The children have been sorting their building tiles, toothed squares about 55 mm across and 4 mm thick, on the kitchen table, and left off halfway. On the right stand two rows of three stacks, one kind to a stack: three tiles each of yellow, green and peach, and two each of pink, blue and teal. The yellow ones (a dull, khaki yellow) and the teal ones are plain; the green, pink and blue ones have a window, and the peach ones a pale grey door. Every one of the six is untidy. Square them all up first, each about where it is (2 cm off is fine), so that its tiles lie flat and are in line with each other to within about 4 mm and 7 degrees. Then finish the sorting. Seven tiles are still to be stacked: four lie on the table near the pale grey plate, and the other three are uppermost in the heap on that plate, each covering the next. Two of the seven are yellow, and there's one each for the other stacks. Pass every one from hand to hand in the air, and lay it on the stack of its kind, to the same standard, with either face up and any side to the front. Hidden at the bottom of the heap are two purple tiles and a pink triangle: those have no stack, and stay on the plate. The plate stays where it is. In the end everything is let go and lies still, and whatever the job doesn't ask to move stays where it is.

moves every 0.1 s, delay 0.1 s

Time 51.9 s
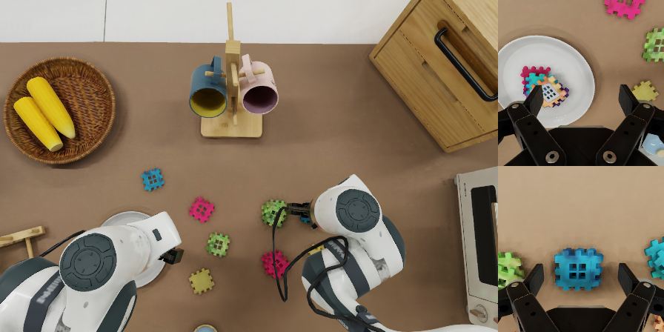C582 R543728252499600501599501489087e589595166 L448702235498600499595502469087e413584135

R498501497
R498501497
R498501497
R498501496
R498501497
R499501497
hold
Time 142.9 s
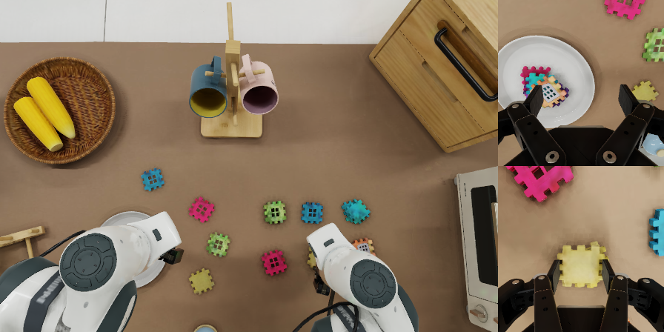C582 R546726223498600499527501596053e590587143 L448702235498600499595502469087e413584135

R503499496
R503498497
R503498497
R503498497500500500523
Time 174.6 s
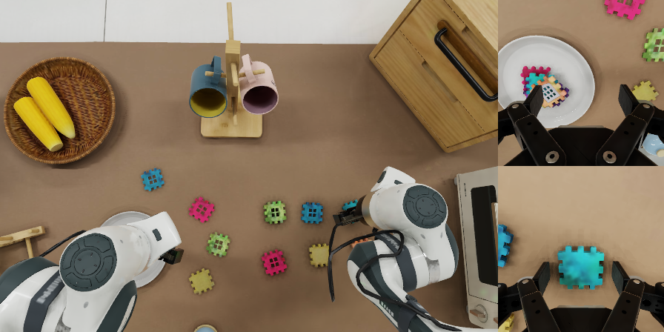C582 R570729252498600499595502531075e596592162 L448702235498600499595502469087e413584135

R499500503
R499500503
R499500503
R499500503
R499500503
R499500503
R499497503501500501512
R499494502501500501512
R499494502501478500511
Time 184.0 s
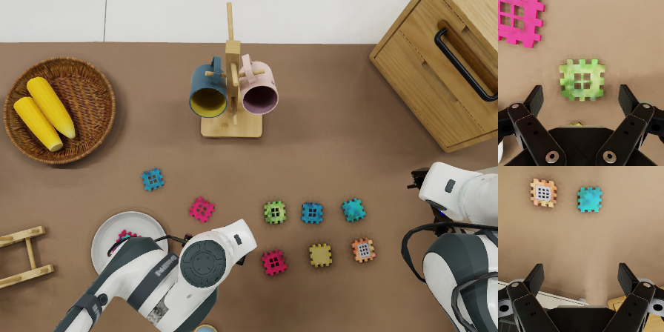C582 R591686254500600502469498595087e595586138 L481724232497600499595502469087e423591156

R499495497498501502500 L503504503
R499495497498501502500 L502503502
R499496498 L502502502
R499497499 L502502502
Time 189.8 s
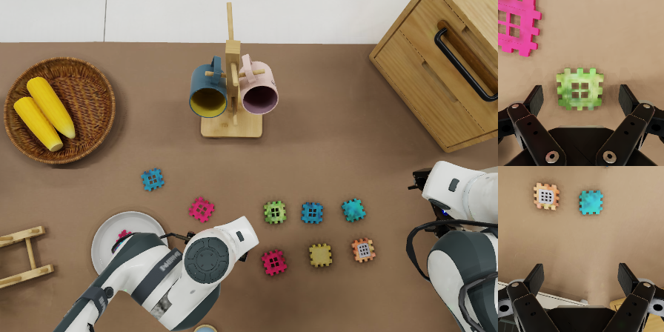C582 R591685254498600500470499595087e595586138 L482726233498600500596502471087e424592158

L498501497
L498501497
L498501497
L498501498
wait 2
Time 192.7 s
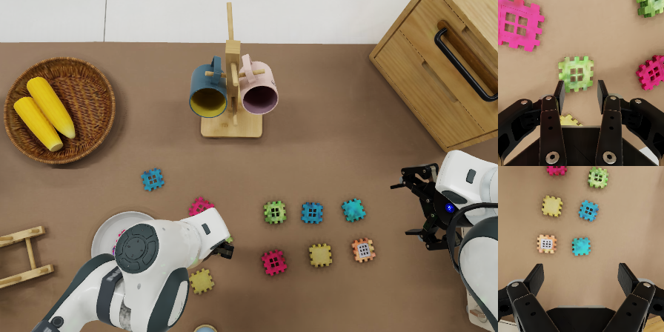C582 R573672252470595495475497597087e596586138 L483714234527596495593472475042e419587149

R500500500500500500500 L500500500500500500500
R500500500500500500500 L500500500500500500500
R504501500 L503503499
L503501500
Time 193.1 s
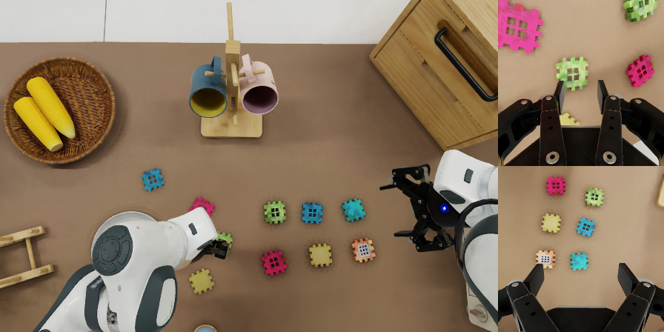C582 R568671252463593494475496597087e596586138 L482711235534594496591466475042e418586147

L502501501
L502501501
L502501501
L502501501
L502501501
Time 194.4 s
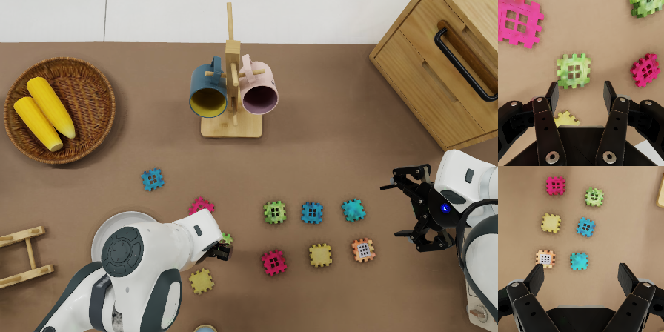C582 R568671252463593495475496597087e596586138 L482713233528596495593472476062e419587148

L509526504503502516519
L509524507504501515506
L507521508504501514500
L505518509504501514500
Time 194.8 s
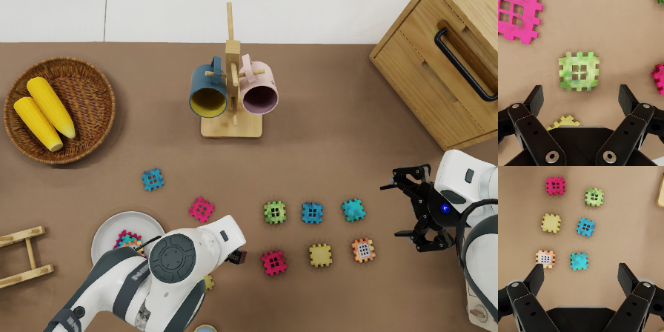C582 R568671252463593495475496597087e596586138 L483720232510599496596490474087e421589153

L504514508503501512500
L502512507501501508500
L501510507501501505500
L499510507500501503500
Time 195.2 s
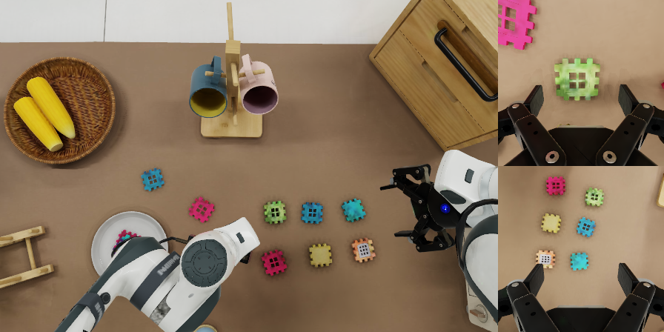C582 R568671252463593494475496597087e596586138 L484724232500600499597499474087e423591157

L499508506501501503500
L500507506
L501506505
L502505506
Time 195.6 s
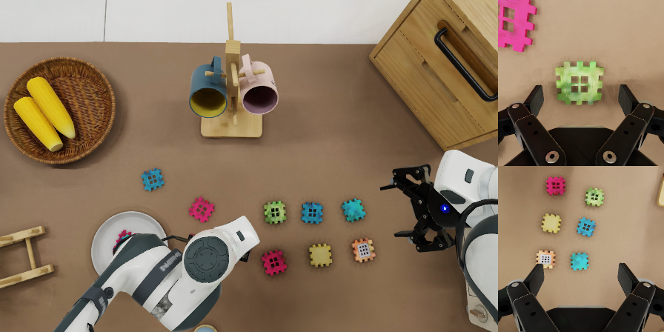C582 R568671252463593494475496597087e596586138 L484726232499600498597500474087e424592159

L502504506
L502503506
L502502506
L502502506
L502502507
L502502507
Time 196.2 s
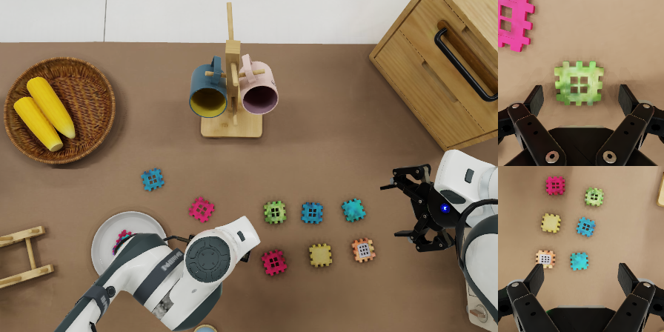C582 R568671252463593495476496597087e596586138 L484727232499600498597501474087e424592159

L502502505
L501502504
L501501504
L501501504
L501501504
L501501504
L501501504
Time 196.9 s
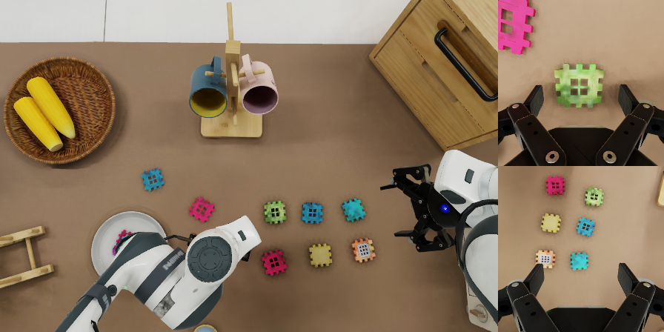C582 R568671252463593495476496597087e596586138 L484727233498600498596501474087e424592159

L501501503
L502501502
L501501502
hold
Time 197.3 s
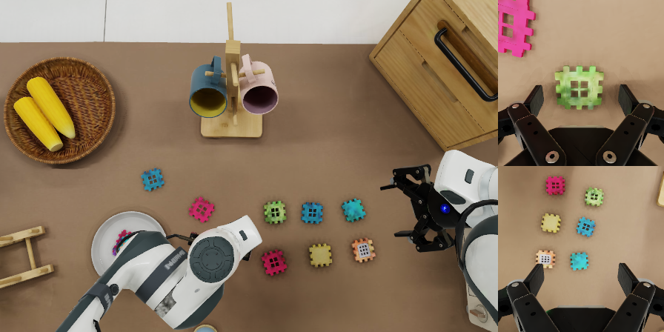C582 R568671252463593495476496597087e596586137 L484727233497600499596502473087e425592160

hold
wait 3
L501501500500500500460
L501501500500500500460
L501500500500500500460
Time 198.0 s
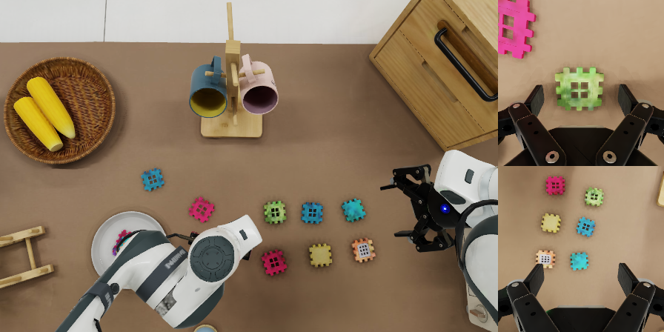C582 R568671252463593495476496597087e596586137 L484727233497600499596502473078e425593160

L500500500500500500472
L500502498499500500488
L499503497499500500490
L499502497499500500490
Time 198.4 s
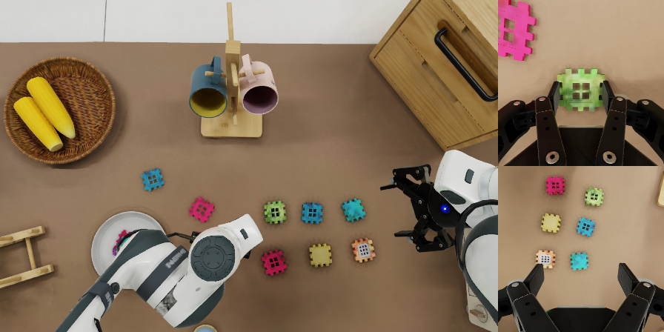C582 R568671252463593495476496597087e596586137 L484727234497600500596502473052e425593160

L499502497499500500490
L499502497
L499502497
L499502497
L499502497
L499502497
L499502497
L499502497
L499502497
L499502497
L499502497
L499502497
L499502497
R492498500500500502500 L499496498499499497490
R484497500499500503500 L499489498499499495490
R470496499498501509500 L499479499498498487490
R459495499497502515500 L499469500499498481490
R454495499496503519500 L497459504501498476490
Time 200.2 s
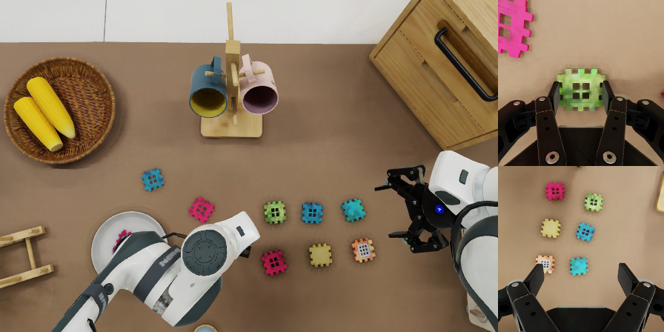C582 R563670251460591494476495597087e596586138 L486726233505600495597494477052e424592159

R453497500496503521500 L494453507502498475490
R453499501496502522500 L492450508503498474490
R453500502496501522500 L493450507504497475490
R453500502497501522500 L494451506503497475490
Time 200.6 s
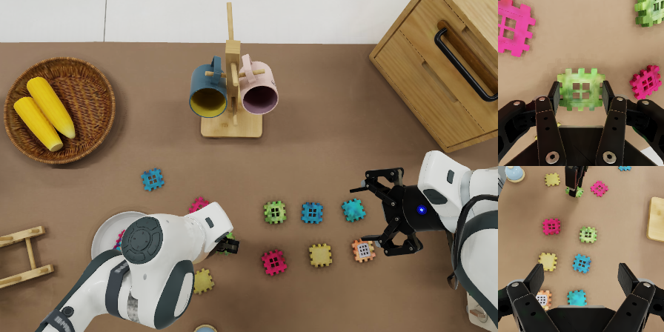C582 R549669250443582493481496598087e595586139 L486716236532594493593467483052e420589153

R453500503497501522500 L495452504502498475490
R453499503498501522500 L495452505502498475490
R453499503498501522500 L495452507502498475490
R453499504499501522500 L495452508502498474490
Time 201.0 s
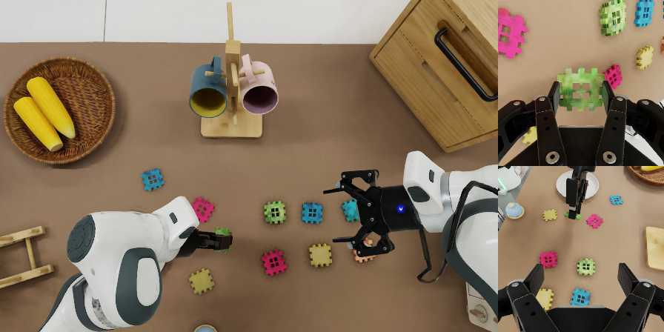C582 R536668249427568491485497599087e596586142 L486706238557582495582443489052e417587148

R454499504499501522500 L496452508502498474490
R454499504499501522500 L496452508502497474490
R454499504499501522500 L497452509501497473490
R454499505499501522500 L498452510502497473490
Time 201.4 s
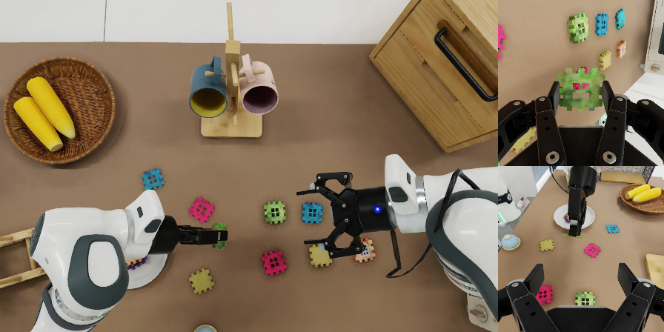C582 R522668249414551491488498599087e596587146 L485695241577564496564423494052e414586147

R453499505499502522500 L498452511502497473490
R453498505499502522500 L499453512502497474490
R454498505499502523500 L500455512501496474490
R457498506499502522500 L502460513501496475490
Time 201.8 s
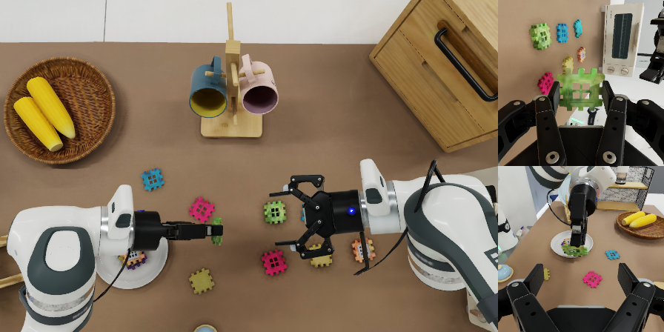C582 R508668248406532491491500600087e595589152 L486683244591540500540409498052e412586148

R462497506500502520500 L503465512502497477490
R468496506500502517500 L503471511502498480490
R473494506500501516500 L504475510502498482490
R478491506501501516500 L505478509502498484490
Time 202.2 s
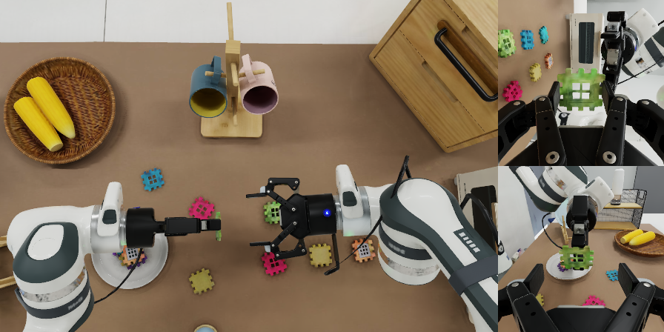C582 R497670248402517493493502600087e594591158 L487674246598519503519402502052e410587151

R482490507501501515500 L505481509503498486490
R485490507502501514500 L504483508503498488490
R488490508502501512500 L502485507503499490490
R488490508502500510500 L502486506503499493490
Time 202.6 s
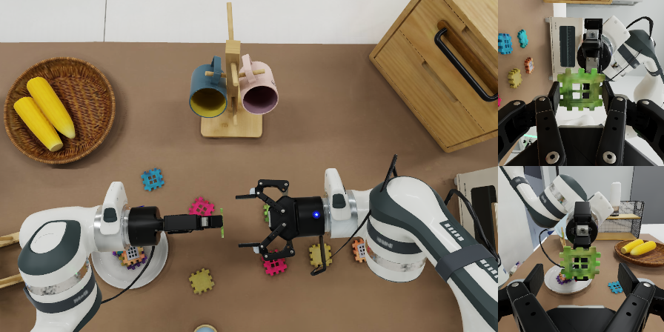C582 R492670247400507494494503600087e594593162 L489671248600506505505400504052e410588155

R488490508503500508500 L503487505504500496490
R487489508503500507500 L504487505504500498490
R489489508503500506500 L504487505504500498490
R491490508503500506500 L504488504504500499490
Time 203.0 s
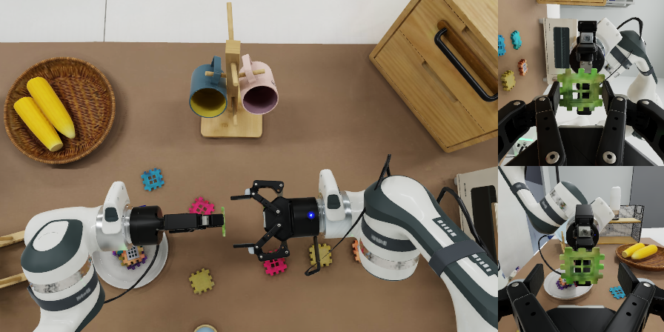C582 R490670247400504494494504600087e594594164 L490670248600502506502400504052e410589156

R494490509503501505500 L503489504504500499490
R495491510503501505500 L503490503504500499490
R496491510503501505500 L502490503504500499490
R496491510504501505500 L502490503504500499490
R496491510504501505500 L502491503504500499490
R496492510503501505500 L502491503504501499490
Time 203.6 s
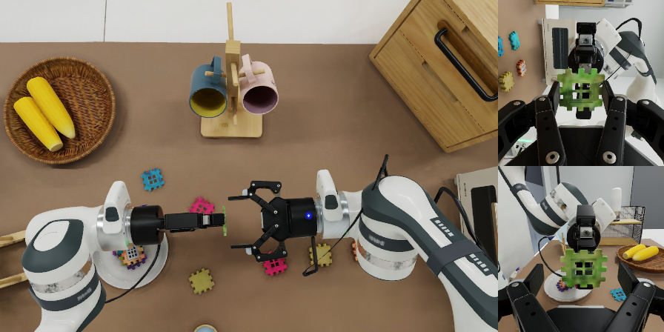C582 R489669247400504494494504600087e593594164 L491670249600501506501400504052e410589156

R496492510503501505500 L502491503504501499490
R496492510503501505500 L502491503504501499490
R496492509503501505500 L502491503504501499490
R496491509503501505500 L502491503504501499490
R496491509503501505500 L502492502503500500490
R496492509503501504500 L501495501
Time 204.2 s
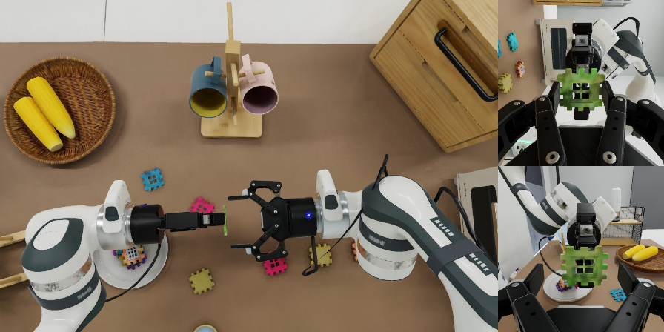C582 R489669247400504494494504600087e593594164 L491669249600501506501400502052e410589156

R496492509503500504500 L500497500
R496492509503500504500 L499498500
R496492509503500504500 L499498500
R496492509503500504500 L499498500
R496492509503500504500 L499498500
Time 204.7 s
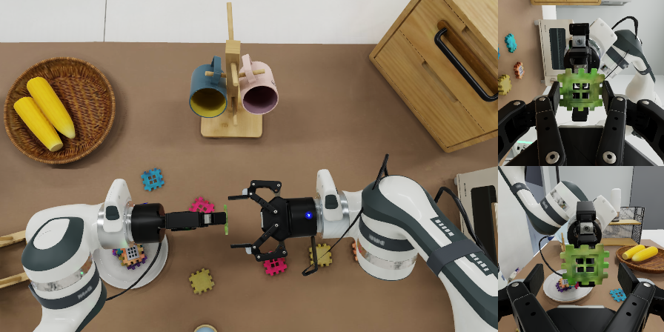C582 R489669247400503494494504600087e593594164 L491668249600501506501400501052e410589156

R497493507503500504500 L498499500
R498495505502500504500
R499497503501500503500
R500498501
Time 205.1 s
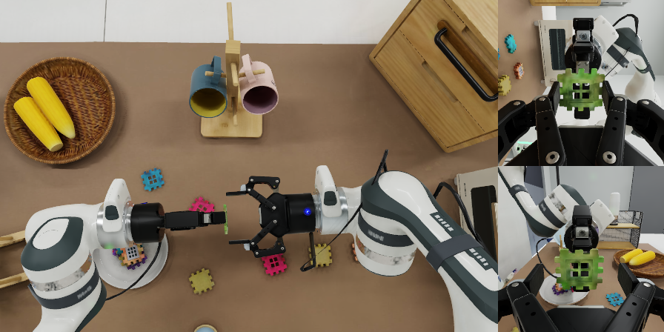C582 R488668249400502494494501600087e593595166 L491668250600501506500400501052e410589156

R500497500
R500497500
R500497500
R501497500
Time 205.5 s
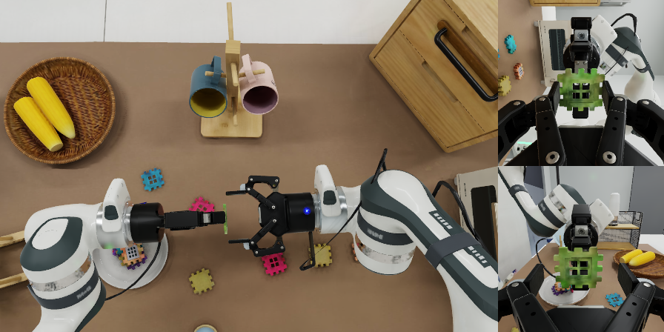C582 R488668249400501494494501600087e593595166 L491668250600501506500400500052e410588156

R501497500
R501497500
R501497500 L500501499
R501497500500501502460
R501498500500501501460
R501499499500500501460
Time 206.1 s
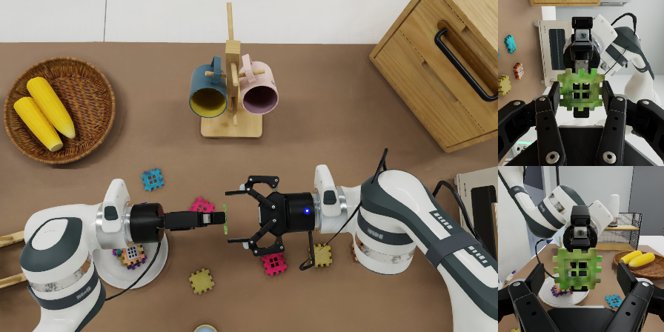C582 R488668249400500494494501600077e593595166 L491667249600501506501400500052e410588155

R501500499500500500474
R502500500500500500488 L503501496
R502500500500500500488 L503501496
R502500500500500500488 L503501496
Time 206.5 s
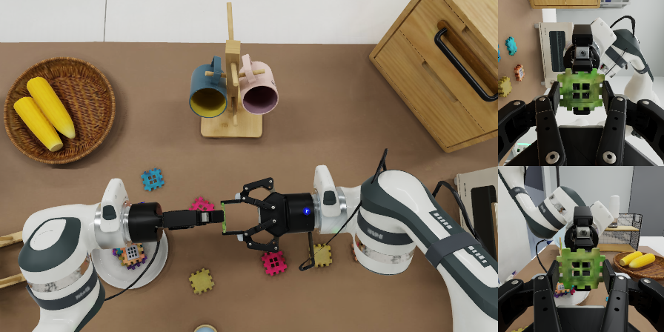C582 R487667249400500494494501600054e593595166 L490667250600501507501400500052e410588155

L503501496
L503501496
L503501496
L503501497
L503501497
L502501497
L502501497
L502501497
L502501497
L502501497
L502501497
L502501497
L501501497500501500536
L501501498500501500536
L501501498500501500536
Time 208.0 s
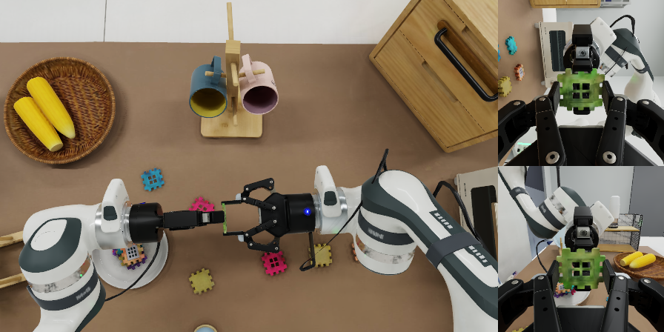C582 R488667249400499494494501600054e594595166 L491668250600501507501400501057e410588155

L499500501500501500524
R498500499 L495499505501500500512
R497500498 L493498506
R497500498 L493498507
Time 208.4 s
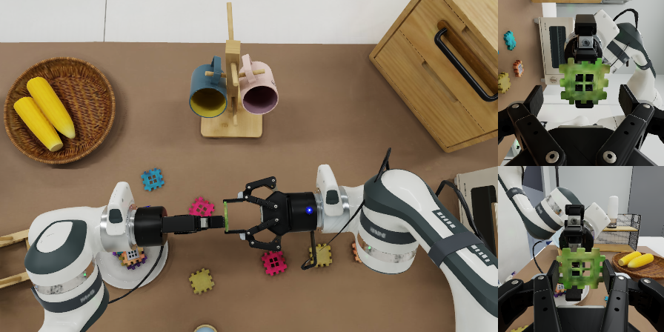C582 R488667250400499494494501600054e594595166 L493668248600501505501400501087e410588155

R497500498 L493498507
R497500498 L493498507
R498501498 L493498507
R498501498 L493498507
L493498507
R505503500500500496490 L486500507500499503500
R512505500501500493490 L480502506499499506500
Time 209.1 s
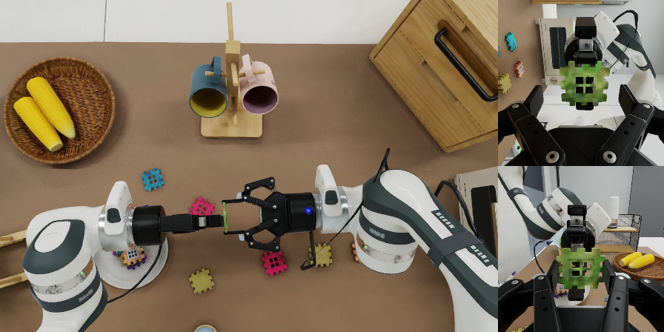C582 R488667249400499494494501600054e594595166 L492668248600501506501400501087e410588155

R520512501501500486490 L471509509497498513500
R528517502501501479490 L466514512495497519500
R531520503501501475490 L464517515494496523500
R530521502501501473490 L465518516493495525500
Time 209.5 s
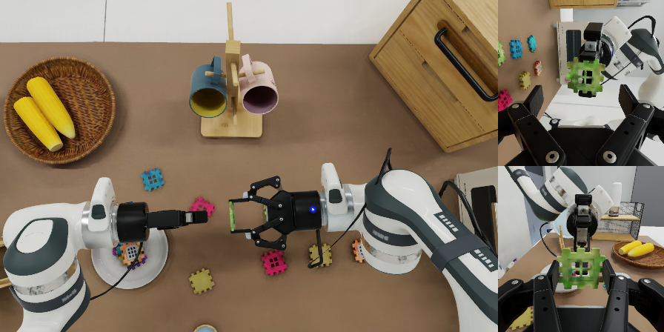C582 R492672250401512493493499600054e594594164 L483672251599515507515401501087e409587152

R528524500500501472490 L467521517493495525500
R527527500500502472490 L468523518493495525500
R525529500500502472490 L469526519493495525500
R523530499501502473490 L470527520493495525500
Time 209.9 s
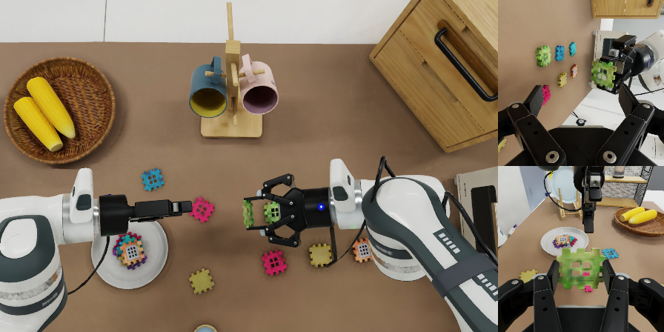C582 R500679251408538493492499600054e594592159 L471679255590542509541409506087e409586148

R522531499501502473490 L472529521493495525500
R522532500501502473490 L474530521493495525500
R521532500501502473490 L477532521493495525500
R521532500501503473490 L479535522492495524500
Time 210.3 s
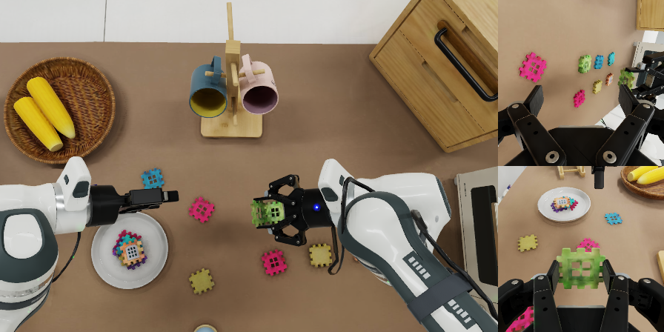C582 R506689251422562494491498600054e592591157 L460687260575566510564425512087e409586148

R519532501501503473490 L481538523492495524500
R519533501501503473490 L481540524493494524500
R518536501501503474490 L482542524493494524500
R516538502501503474490 L483543523493494523500
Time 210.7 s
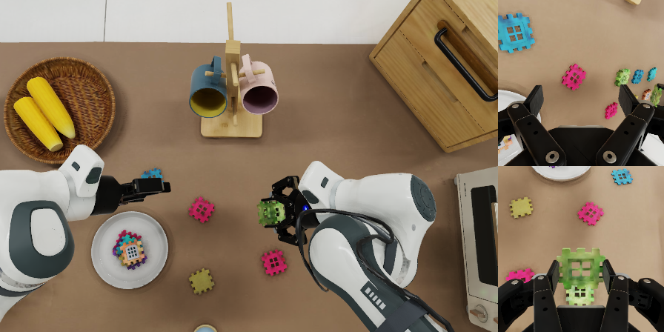C582 R511698252442581495490498599054e590591157 L451696264553584509582446519087e410587152

R515540502501503474490 L485545522493495523500
R513540503502503474490 L485546522493495523500
R510538504502503476490 L486547521493494523500
R508534506502503478490 L489545519494494521500
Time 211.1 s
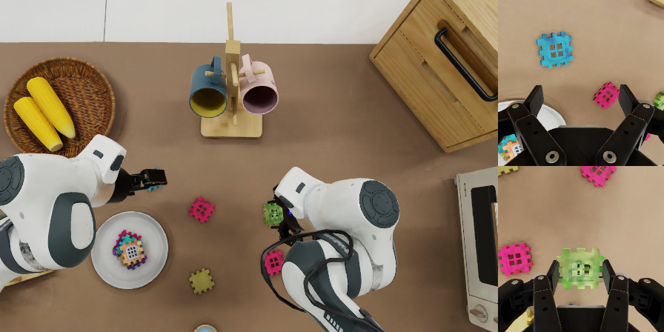C582 R516709251467594497489499599054e588593160 L444706269529596506593471524087e411590159

R505527507501503483490 L494539517495495517500
R504524507501504484490 L497535514496495515500
R504520507501503485490 L498531511496496515500
R505518505500503485490 L499528509496496514500
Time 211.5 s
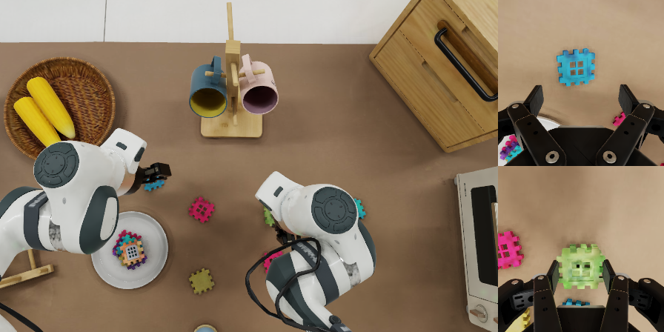C582 R517717251485599500489499599054e584595164 L440715272509599503596490528087e414594167

R504514503500503487490 L500524507496496511500
R504511503499503491490 L501522504496497507500
R504510503499503495490 L500520502496497504500
R505510502499503496490 L499519500496498502500
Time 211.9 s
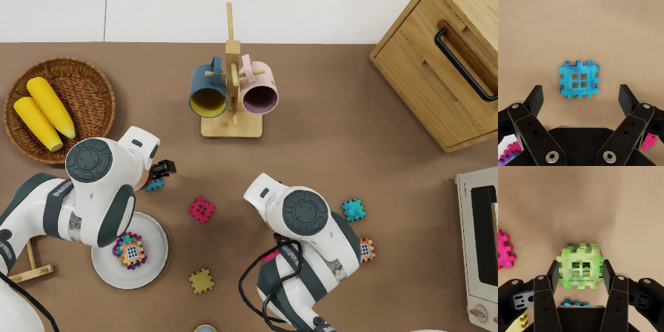C582 R517721252495600501489499599054e582597167 L440720274499600503596500529087e416597170

R505509502499503497490 L499518500496498502500
R504509502499503497490 L501518500496498501500
R503508502499503498490 L502517500497498501500
R503507502500502498490 L503516500497498501500
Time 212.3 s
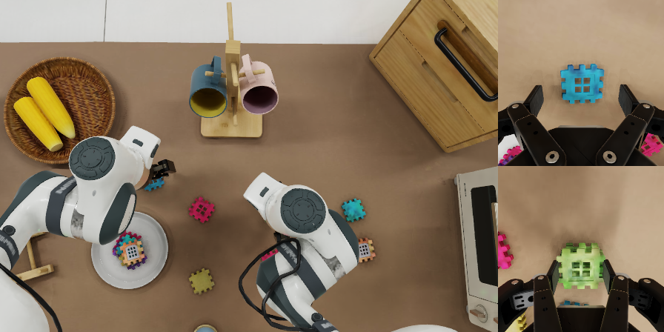C582 R518723252496600500490499599054e581598168 L439722274499600502595501530087e417598172

R503505502500502498490 L503514500497498501500
R502504502500502498490 L503512500
R502503502500502498490 L503511500
R502503502500502498490 L503511500
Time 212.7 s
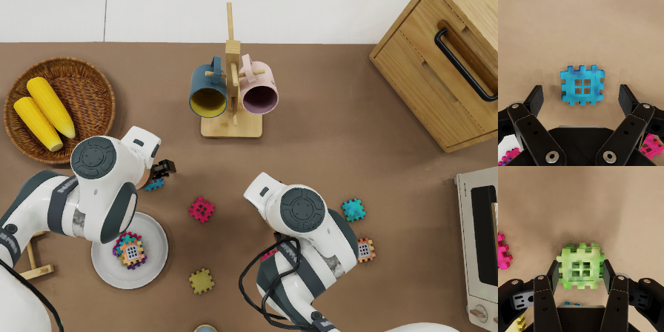C582 R518723252496600500490500599054e581598169 L439723274498600502595501530087e417598173

R502504502500502498490 L503511500
R502504501500503498490 L503511500
R502504501500503498490 L503511499
R502504502500503498490 L503511499
R503503502 L503510499
R503503502 L502508500
R503503502 L501507500
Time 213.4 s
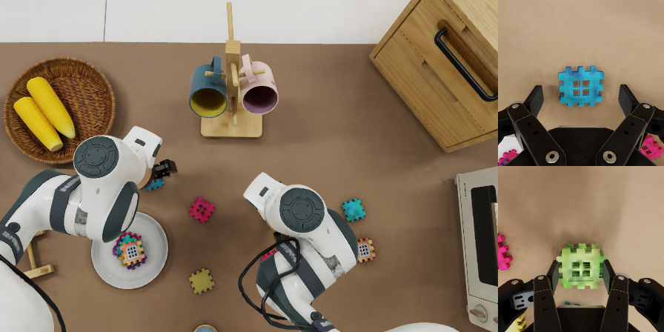C582 R518723252496600500490500599054e581598169 L439724274498600501595501531087e417599173

R503503502 L501505499
R503503502 L501504499
R502503501 L500503498
R501503500 L500503498
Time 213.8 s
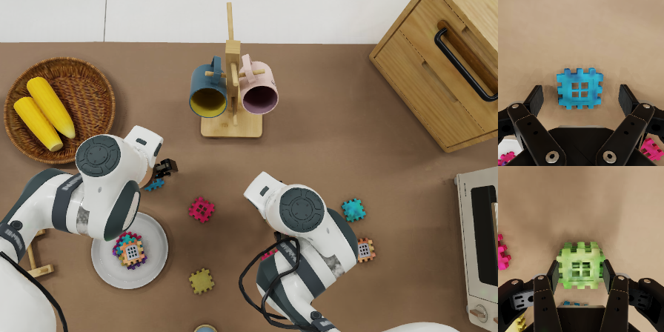C582 R518724252497600500491499600054e581599169 L439725275498600501595501531087e417599174

L500503498
L501503498
L501504498
L501504497
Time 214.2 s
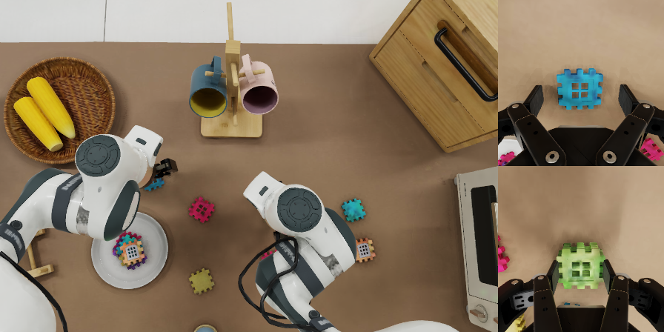C582 R518724252498600500492500600054e580599169 L439725275498600501595501531087e417599174

L500504497
L500504497
L500503498
L500503497
L500503497
L500503497
L500503497
L500503497
L501503498
L501502499
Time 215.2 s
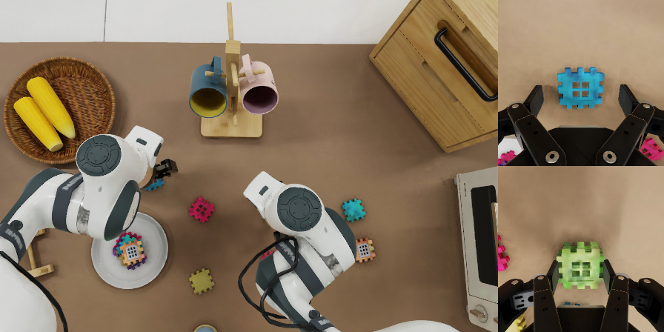C582 R518724252498600500492500600054e580599169 L439725274498600500595502531087e417599174

hold
hold
hold
R500499500500499500522 L500501501500500500460
